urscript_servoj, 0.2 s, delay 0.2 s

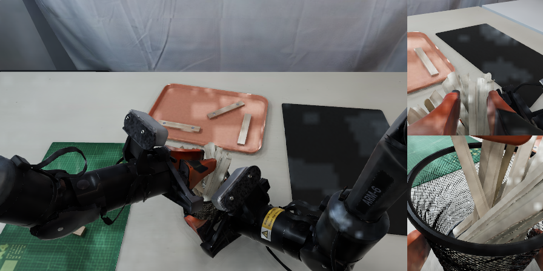R joints 45 116 -21 -6 -64 2, 253 -17 36, 57 69 -45, 77 -64 -1, 87. L joints -33 101 -27 19 -52 -19, 274 -6 129, 54 -78 -30, -78 -61 16, 21. Camera -12 -14 483, 70 1 -72, 0 -100 -1
servoj([0.7922, 2.0332, -0.3663, -0.1014, -1.1180, 0.0357]) # right
rq_move(33) # right
servoj([-0.5697, 1.7666, -0.4734, 0.3325, -0.9095, -0.3381]) # left
rq_move(201) # left

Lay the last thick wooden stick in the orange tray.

rq_move(55) # right
servoj([-0.5623, 1.7036, -0.4602, 0.3713, -0.8846, -0.3717]) # left
rq_move(200) # left
